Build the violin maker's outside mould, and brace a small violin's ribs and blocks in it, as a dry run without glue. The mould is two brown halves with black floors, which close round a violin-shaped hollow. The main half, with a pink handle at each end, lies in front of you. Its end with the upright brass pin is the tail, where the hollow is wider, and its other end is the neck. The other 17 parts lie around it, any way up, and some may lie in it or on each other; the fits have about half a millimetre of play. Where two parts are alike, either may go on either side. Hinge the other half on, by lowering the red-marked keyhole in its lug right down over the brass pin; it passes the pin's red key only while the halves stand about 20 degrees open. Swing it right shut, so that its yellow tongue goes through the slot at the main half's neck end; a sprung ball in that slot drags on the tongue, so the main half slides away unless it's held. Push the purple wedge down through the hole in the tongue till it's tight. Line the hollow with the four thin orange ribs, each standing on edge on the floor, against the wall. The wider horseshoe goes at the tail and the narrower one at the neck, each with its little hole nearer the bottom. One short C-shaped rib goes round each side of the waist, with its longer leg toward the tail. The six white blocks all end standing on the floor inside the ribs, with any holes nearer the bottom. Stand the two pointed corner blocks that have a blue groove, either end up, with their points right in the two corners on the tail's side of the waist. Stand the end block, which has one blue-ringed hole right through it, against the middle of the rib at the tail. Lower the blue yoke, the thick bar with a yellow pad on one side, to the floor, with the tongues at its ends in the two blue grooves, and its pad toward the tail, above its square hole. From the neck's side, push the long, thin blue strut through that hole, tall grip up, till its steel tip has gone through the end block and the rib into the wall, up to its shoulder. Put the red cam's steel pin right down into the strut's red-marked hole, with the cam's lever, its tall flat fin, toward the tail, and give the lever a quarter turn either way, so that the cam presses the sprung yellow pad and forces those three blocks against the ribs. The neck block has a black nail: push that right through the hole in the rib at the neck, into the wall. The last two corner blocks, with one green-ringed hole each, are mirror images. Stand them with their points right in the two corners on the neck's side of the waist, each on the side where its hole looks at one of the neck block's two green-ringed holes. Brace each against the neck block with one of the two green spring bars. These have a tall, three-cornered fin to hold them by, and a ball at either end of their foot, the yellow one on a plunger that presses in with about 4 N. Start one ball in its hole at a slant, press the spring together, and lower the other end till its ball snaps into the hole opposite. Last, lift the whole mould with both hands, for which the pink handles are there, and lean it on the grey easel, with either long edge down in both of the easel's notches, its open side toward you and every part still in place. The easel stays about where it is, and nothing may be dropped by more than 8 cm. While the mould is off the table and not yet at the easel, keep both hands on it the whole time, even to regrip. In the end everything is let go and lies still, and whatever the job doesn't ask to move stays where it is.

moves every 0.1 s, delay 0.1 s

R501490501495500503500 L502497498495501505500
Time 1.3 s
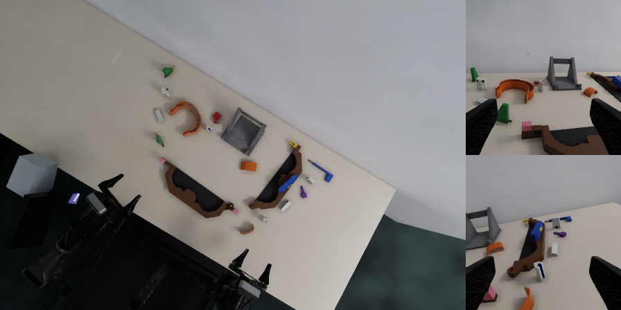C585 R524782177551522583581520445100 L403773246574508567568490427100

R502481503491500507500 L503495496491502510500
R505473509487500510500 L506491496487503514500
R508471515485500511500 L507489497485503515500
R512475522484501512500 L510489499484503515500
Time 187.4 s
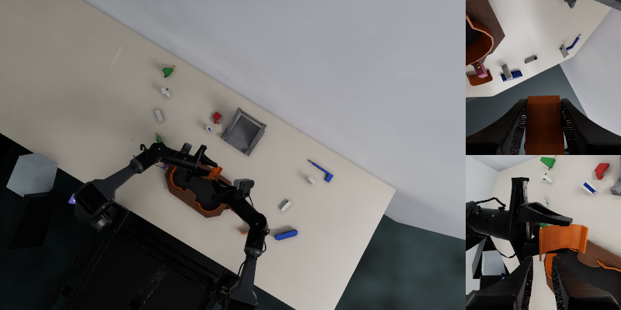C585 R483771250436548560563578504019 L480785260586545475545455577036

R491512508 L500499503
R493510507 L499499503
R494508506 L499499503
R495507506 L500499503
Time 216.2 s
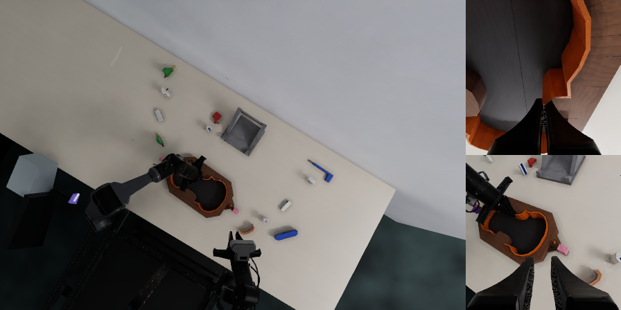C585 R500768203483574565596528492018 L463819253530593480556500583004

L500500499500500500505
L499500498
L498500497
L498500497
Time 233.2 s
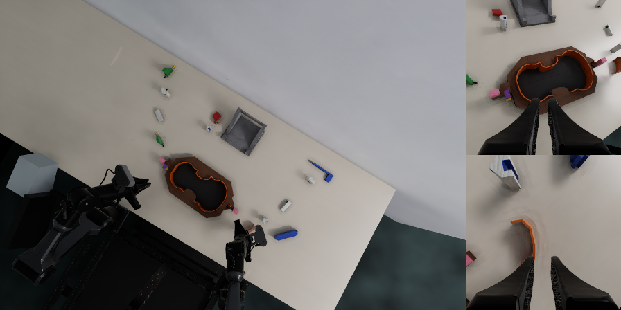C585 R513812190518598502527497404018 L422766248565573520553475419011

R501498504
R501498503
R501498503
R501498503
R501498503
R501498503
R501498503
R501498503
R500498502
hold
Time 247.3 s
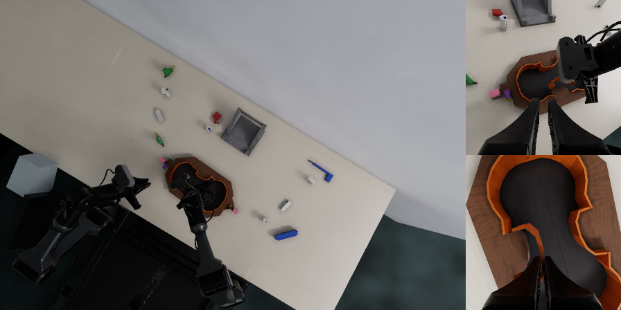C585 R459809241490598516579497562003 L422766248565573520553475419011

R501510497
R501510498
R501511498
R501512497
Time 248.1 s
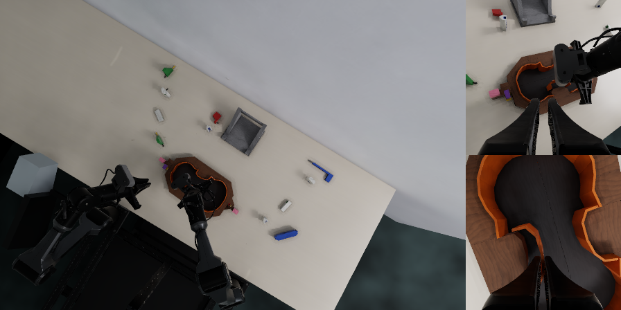C585 R459814241490598516579498562003 L422766248565573520553475419011

R498507493
R497506493
R497505492
R498504492
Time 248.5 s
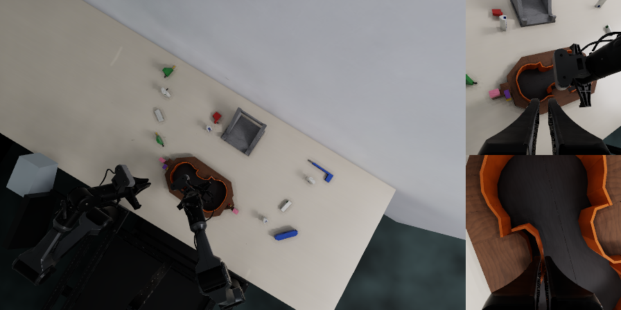C585 R458816239490598516578498562003 L422766248565573520553475419011

R497503492
R497501492
R497500493
R498499495
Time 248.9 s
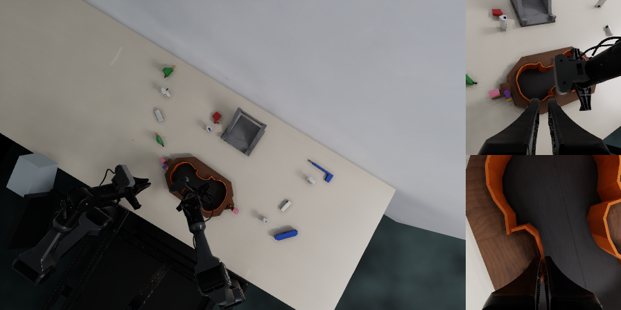C585 R457818237491598515578498562003 L422766248565573520553475419011

R498499495
R498499496
R499500497
R501500497500501500498
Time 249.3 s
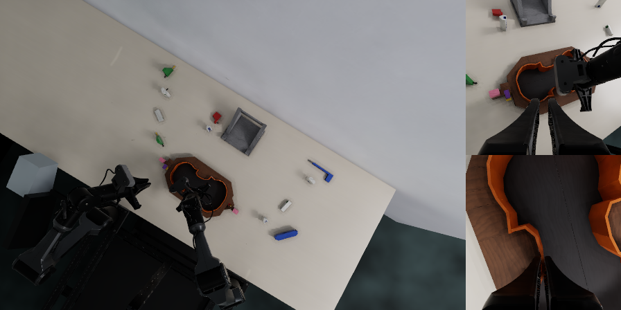C585 R457818237491598515578498562003 L422766248565573520553475419011

R501500498
R501500498
R501500498
R501500498
R501500498
R501500498
R501500498
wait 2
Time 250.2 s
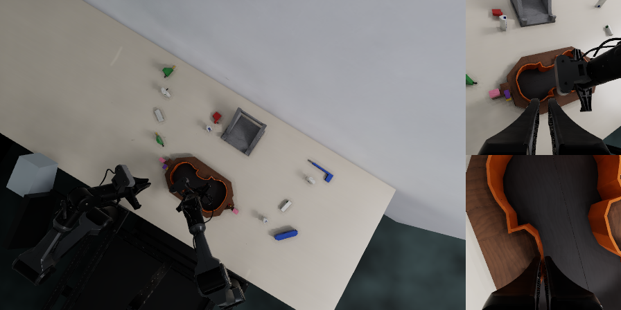C585 R457818237490598516579498561003 L422766248565573520553475419011

hold
hold
R500500499499500499519
R500500499499500499519
R500500499499500500514
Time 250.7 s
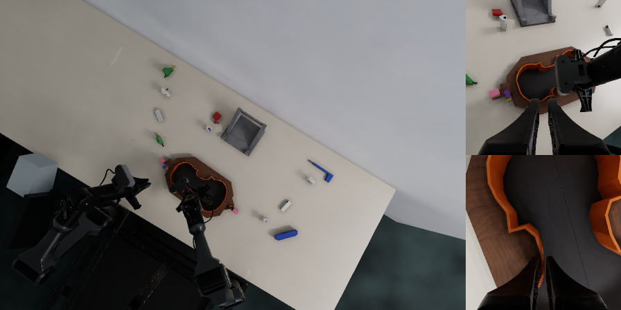C585 R457818237490598515579498561013 L422766248565573520553475419011

hold
hold
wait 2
R501497501
R500495501501500500500
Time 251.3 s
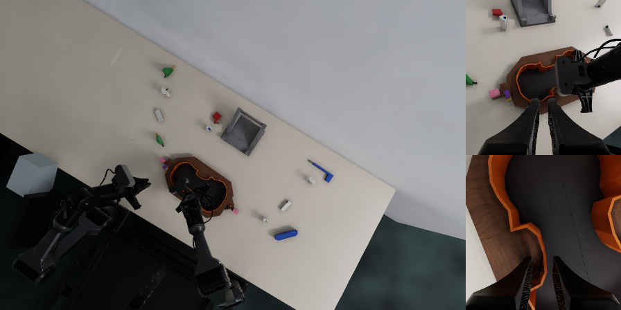C585 R457818236491598515579498561021 L422766248565573520553475419011

R501491501
R502486501
R502481499
R503478499
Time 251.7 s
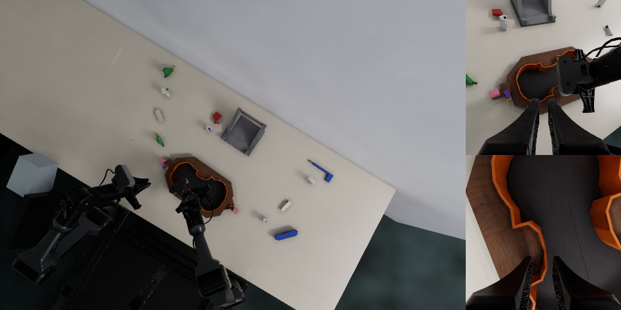C585 R457816235491598515579498561021 L422766248565573520553475419011

R502479500
R502482501
R502488501
R502493502
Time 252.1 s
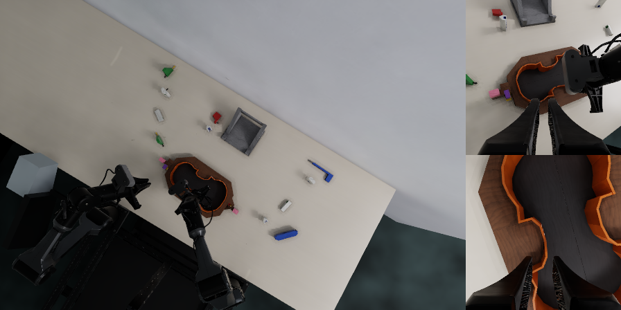C585 R457811235490598515579499561021 L422766248565573520553475419011

R501495503
R501496503
R501496503
R501496503
R502497503
R501497503
R505492501501502501500 L503499508500500502500
R509487498501504502500 L506497516
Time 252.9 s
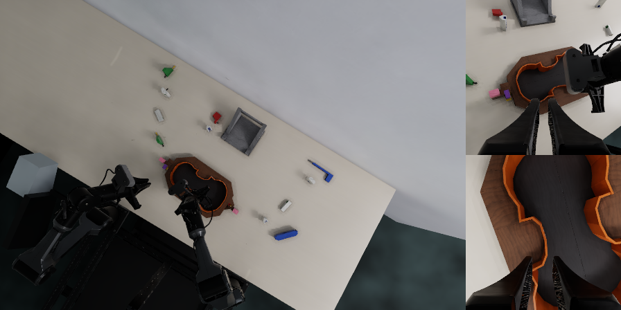C585 R457810235490598515579499561021 L422766248565573520553475419011

R518479497502507504500 L513497528501499504500
R525476495502509505500 L518498535501499506500
R524478495501509506500 L518499535502499506500
R525477494502510506500 L519503536502499505500
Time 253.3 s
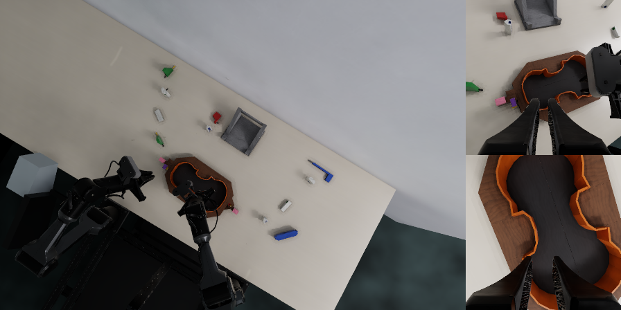C585 R462803234488598518583500556021 L426765257562576520555477420011

R526476491502511507500 L521506536502499505500
R528474490503511507500 L523507538503500505500
R522481492502508506500 L518505530503500504500
R521482491503508506500 L518508529503500504528
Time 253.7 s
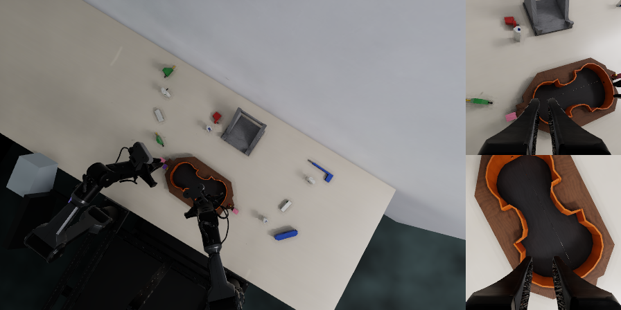C585 R471794232484596523589504545021 L433768268557580520556480420011

R522482488503509506500 L520511530503500504528
R525478486504511507500 L524514534503499505516
R520483490503508505500 L519510526502499504500
R519484489504508505500 L519512525502500503500
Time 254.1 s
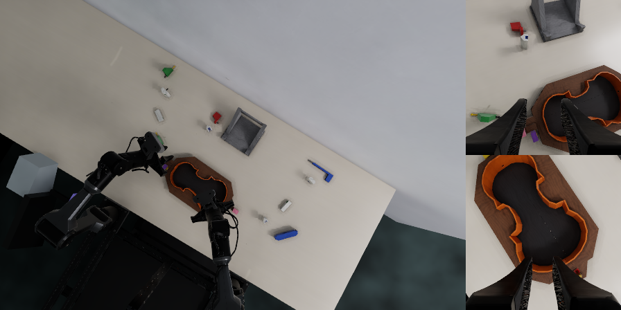C585 R478788228480594529593508536021 L439773277553582521557484419038

R520484487504509506500 L521515526503500503500
R523481484505511507500 L525519530504500504500
R517484489504508505500 L519514524503500503500
R516485487504508505500 L519516523503500503500
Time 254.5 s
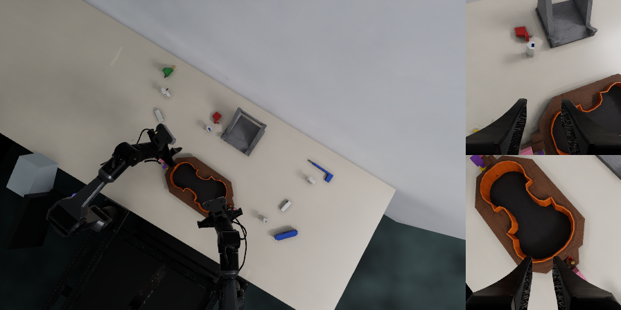C585 R484782225478591535595512528021 L445778284550584522557487419038

R516486485504509505500 L521518523503501503500
R519484481505510506500 L525523526504501504500
R514488486504508505500 L519518520503501503500
R513489485505508505500 L519519519503501503500
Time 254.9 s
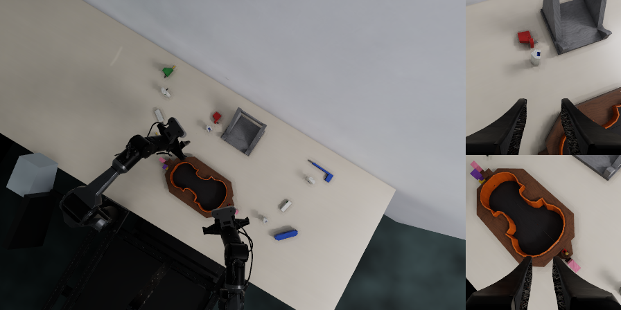C585 R490776219477587543597517518021 L452787292546586523557491418038

R513489484506509505500 L520522519503501502500
R516487481507510506500 L524526521504501503500
R512490487506508504500 L519521516503501502500
R511491487506508504500 L518520515504501502500
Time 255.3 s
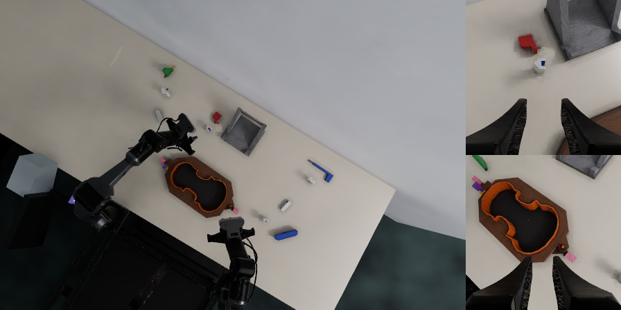C585 R494772213477583551597521509021 L458795298544587523556494417038

R509492486506508504500 L517519514504501502500
R510492486506508504500 L517518514504501501500
R509493489506507503500 L515517511503501501500
R507495492504505502500 L512512509
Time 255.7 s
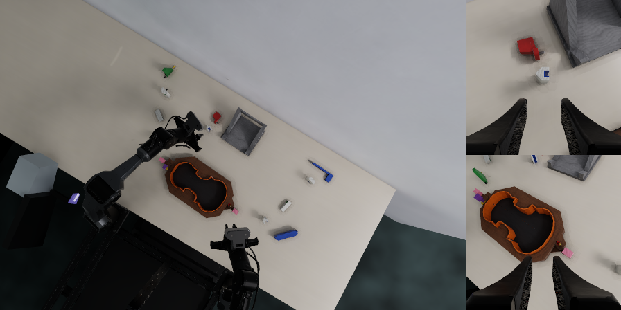C585 R497769208479579557597525502021 L463803302542588524555497417038

R506497493504505502500 L510508507
R505498493504505502500 L509506506503501501500
R504499493504505502500 L508505506
R504499494504505502500 L508504505
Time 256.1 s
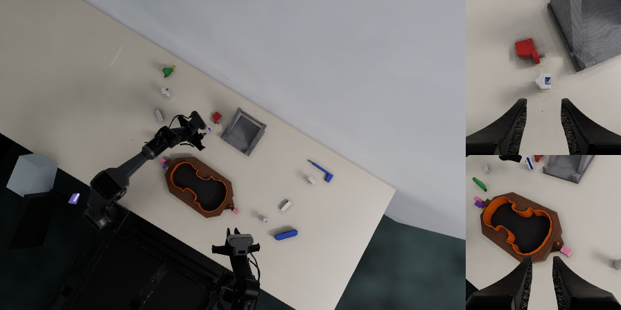C585 R499768205480576561596527498021 L465808303541588525555498416038

R505499495504505502500 L507503505
R506498496504505501500 L507503505
R506498497504504501500 L507503504
R504498499504503501500 L506501503
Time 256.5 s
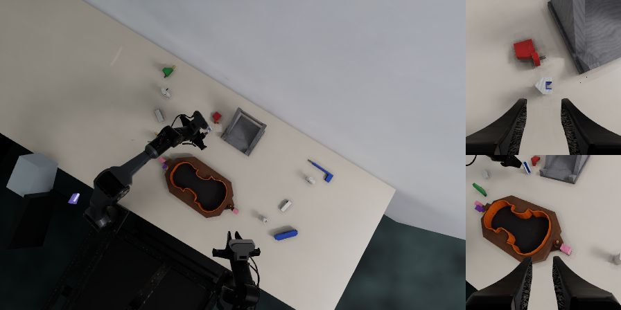C585 R500768203482574564596529494021 L467810304540588525554499416038

R503499501503502500500 L505499502
R502500502 L504497502
R503500502 L504496502
R503500502 L503496502
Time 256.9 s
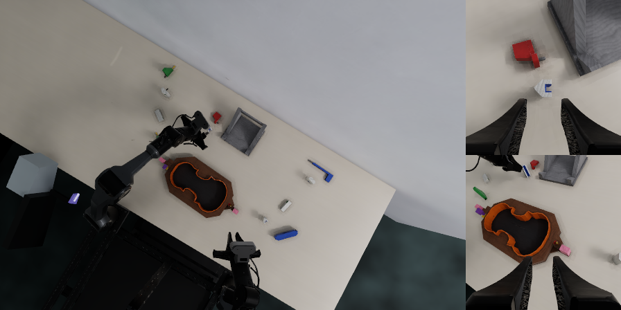C585 R500767202482573566595530493021 L467811305540588525554499416038

R502500502 L501497501
R502500502
R502500502
R502500502
R503500502
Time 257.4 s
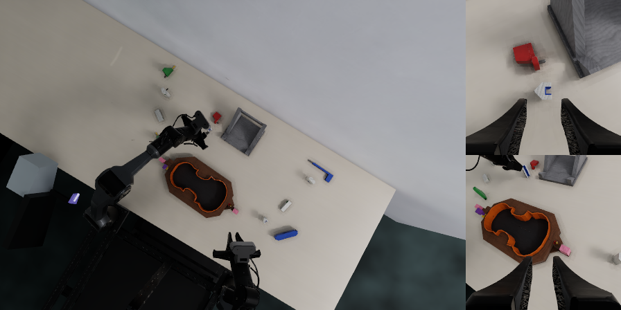C585 R500767202482573566595530493021 L468811305541588526554499416038

R502499502
R501499501
R501499501
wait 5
L504505503
L507510505
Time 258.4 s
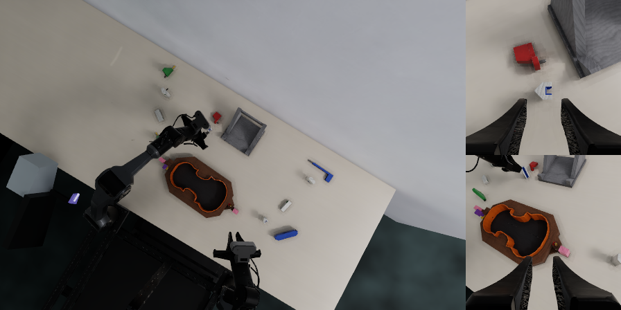C585 R500767202483572567595529493021 L468811305541587526554500416038

L508513505
L506515504
L505514503
L504512503
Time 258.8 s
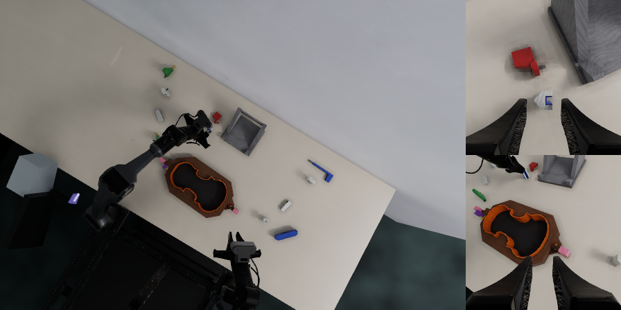C585 R500767202483572567595529493021 L470814307541587526554500416038

L504510503
L504510503
L504510503
L502508502
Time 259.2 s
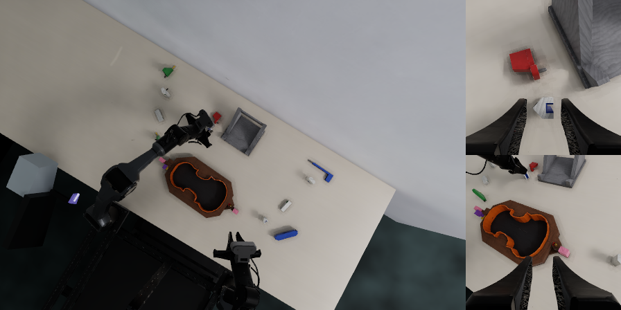C585 R500767202483572567595529493021 L472816308541587526554500416038

L501506501
L500504500
L500504500
L500504500
L500504500
L500504500
L500504500
L500503500
L499504500
L499504500
L499504499
L499504499
L499504499
L499504499
L499504499
L499504499
L499503499
L499503499
L499503499
L499503499
L499503499
L499503499
L499503500
L499502500
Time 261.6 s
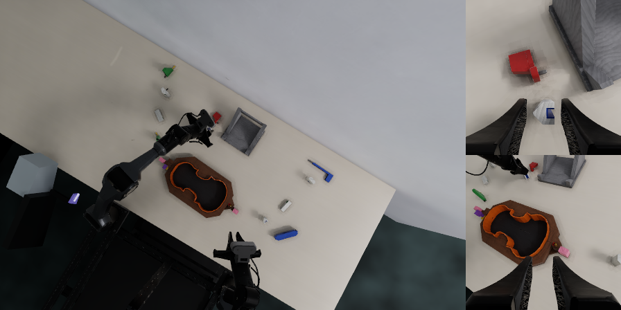C585 R500767202483572567595529493021 L472817308541587527554500416038

hold
hold
L500500500501500500462
L500500500501500500462
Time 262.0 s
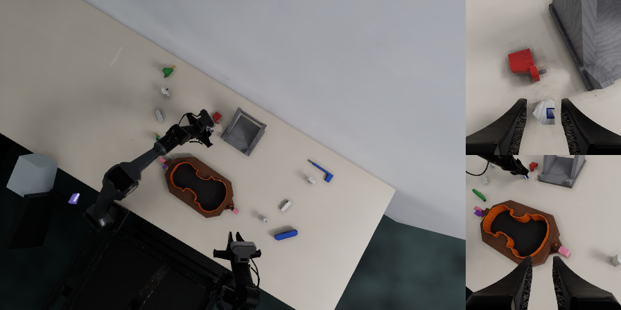C585 R500767202483572567595529493021 L472818308541587526554500416031

L500500500500500500477
L500500499500500500481
L499500499500500500481
L499500499500500500481
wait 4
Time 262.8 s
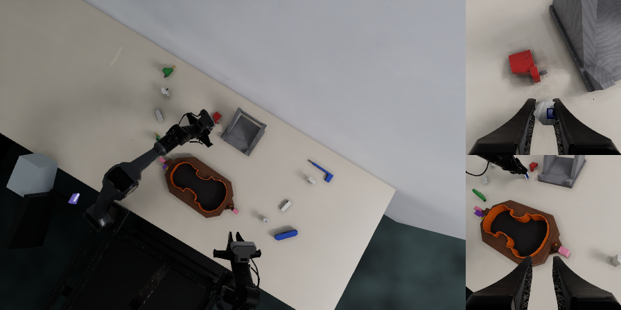C585 R500767202483572567595529493021 L472818308541587527554500416020

R497496506500501506500 L499492498498497499490
R495490512500503511500 L498483498496495498490
R490486521500504518500 L497476494491490495490
R486487527499504522500 L496469490488486492490
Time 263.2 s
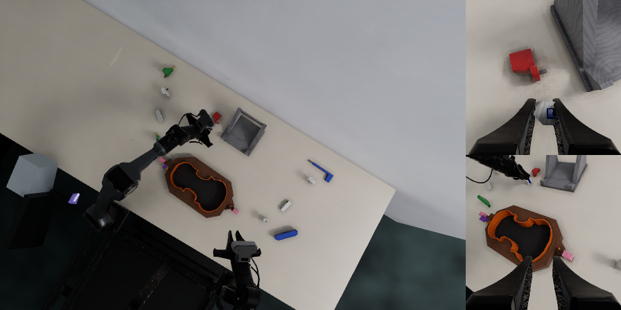C585 R500764205480570569594534492021 L472817308541587526557498418020

R485489530498505525500 L498468487485482490490
R485489532498505525500 L497470486484481489490
R485490533498505525515 L496476485483481490490
R486490533498505525515 L496479484482481490490
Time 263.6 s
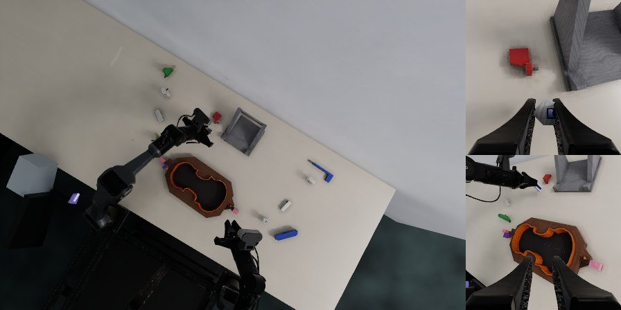C585 R497761215468564570581557485025 L472808304545586522569482430020

R487490534498506525508 L496480484482481491490
R488491535497506524500 L497479484482482491490
R489492536497506524500 L497479483482482490490
R490493536496506524500 L497480483481482490490
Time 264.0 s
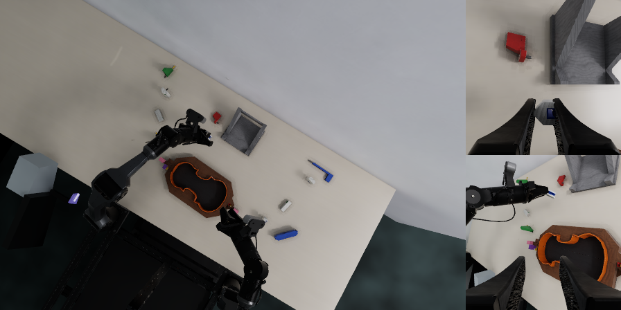C585 R493758226457555571562575479036 L471803299549586517579465450020

R490495536496506524500 L497480483481482490490
R491496536495506524500 L498481483481482491490
R491498536495506524500 L498481482481483491490
R491500537495507524500 L499480482481483491490
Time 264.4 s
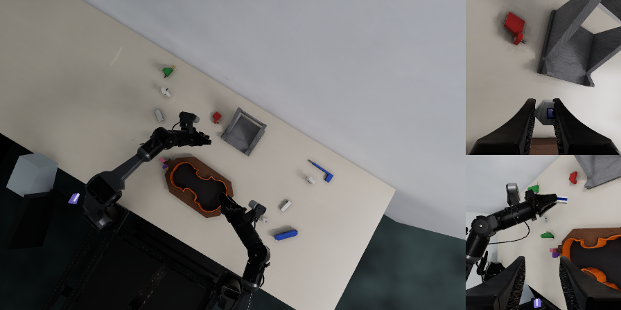C585 R491757238450546573539587471036 L470798294554583512583450475020

R490502535495506522500 L499480482481484491490
R490503533495505520500 L499480482480484492490
R491502521497503513500 L499481482480484492490
R493501510498501507500 L498481482480484492490
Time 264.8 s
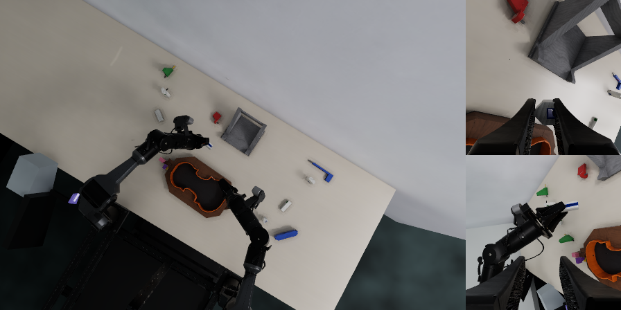C585 R490758249446538575516592464036 L470793288559580507580441501020

R494500503499499503500 L499481482480484492490
R495500500 L499480482480484492490
R494501500 L499480482479485492490
R494501499 L499480482479485492490
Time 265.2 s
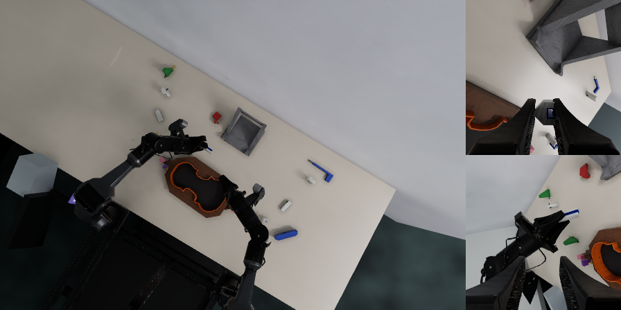C585 R490758251447537576513592464036 L470788283564577503573438528020

R494501499 L500480482479485492490
R494501499 L500480482479485492490
R494501499 L500480482478486492490
R494500499 L500480482478486492490
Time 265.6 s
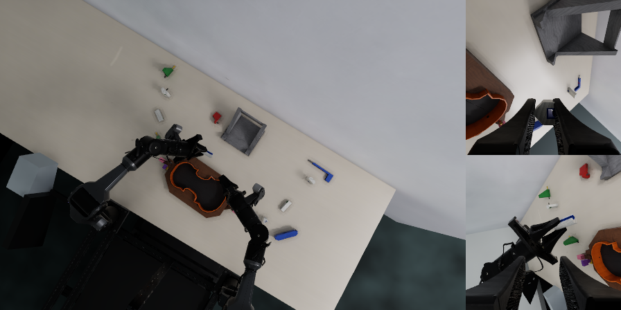C585 R490758251447537576513592464036 L470784278570572499561441553020

R494501499 L501480483478487492490
R493501499 L501480483478487492490
R493501499 L501480483478487492490
R494501499 L500480483477487492490
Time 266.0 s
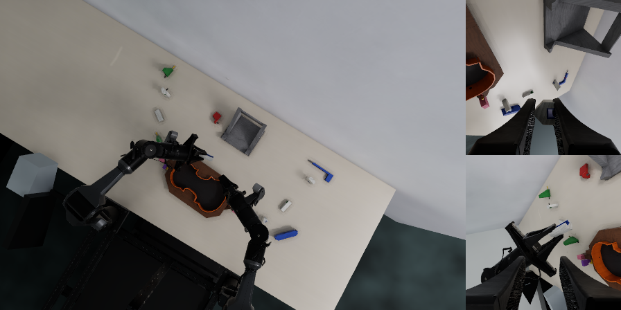C585 R490758251447537576513592464036 L470779274575566496547451574020

R494501499 L501480482477488493490
R494501499 L502480482477488493490
R494501499 L502480482477489493490
R494501499 L502480482477489492490
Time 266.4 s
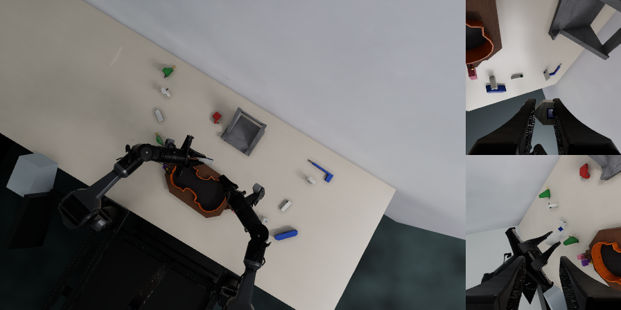C585 R490758251447537576513592464036 L470775269580560494531467589020

R494501499 L503480483477489492490
R494500499 L503480483476489492490
R495500499 L504480484476490493490
R497500499 L504480484476490493490
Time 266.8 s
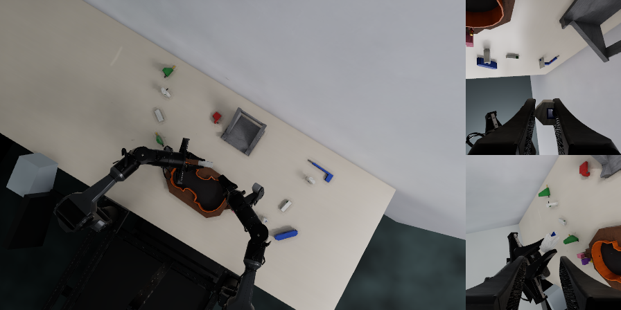C585 R489759251446537575512592463036 L470771265584553493516488598020

R498500499 L504480484476490493490
R498500499 L505481484476490493490
R498500499 L507482485476490493490
L508484487477490493490
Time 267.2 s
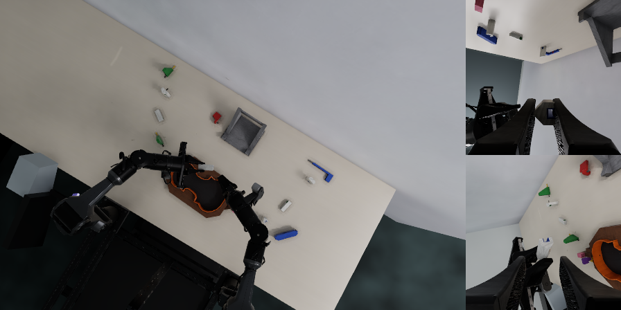C585 R489758251446537575512592463036 L471767261588546491503513599020

L506487492484493494490
L507490494489495495490
L508492495492497496490
L510494495493498497490
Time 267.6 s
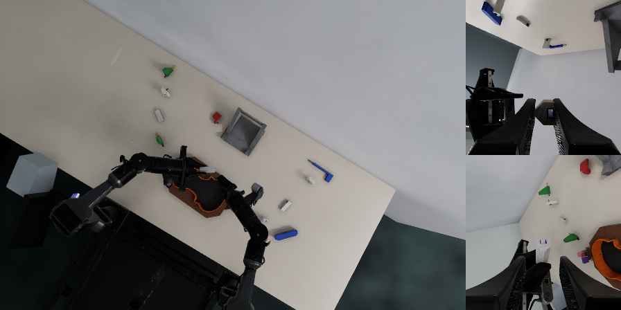C585 R488758251445537575512592463036 L473765258591541492496528596020

L510495495493498497490
L510496495492497497490
L509497497493498498490
L507499498495498499490
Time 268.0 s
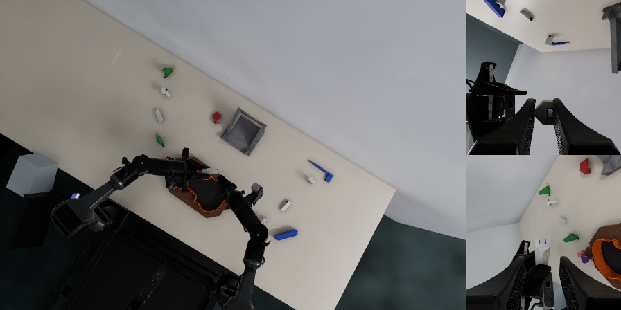C585 R488758251445537575512592463036 L476764257592539492494534594020

L504499499496499499490
L503498500497500499490
L503498500
L503498500
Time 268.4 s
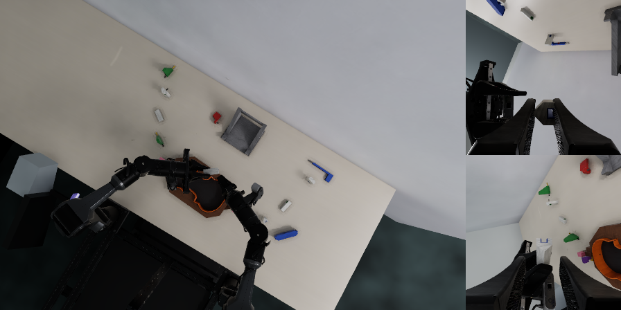C585 R488758251445537575512592463036 L477764256592539492493536593020

L503497500
L502497499
L502496499
L503496499
L503496499
L502496499
L502496499
L503496499
L503496499
L502496499
L502496499
L502496499
L503496499
L503496499
L502496500
L502496499
L502496499
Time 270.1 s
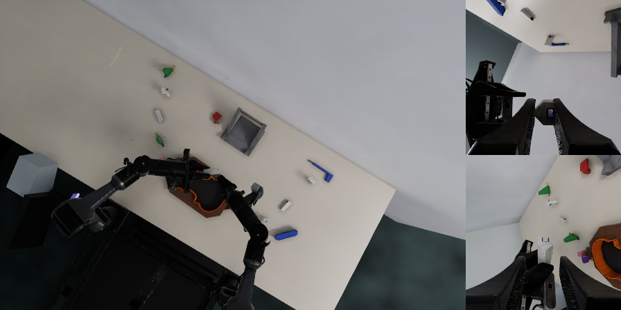C585 R488758251445537575512592463036 L477764256592539492492537593020

L502496499
L502496499
L502496499
R496504505 L502497499
R492509510500500502500 L502497499
R490511514 L501497499
R492511517 L501497500
R496507513 L501498500
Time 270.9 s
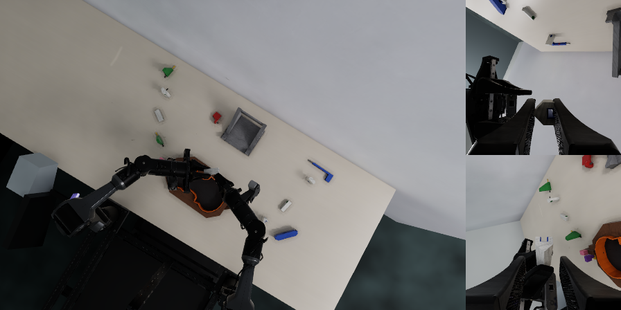C585 R485761253443536574510592463036 L477764256592539492493537592020

R498504512 L501498499
R498502512
R498502512502501499500
R498502511
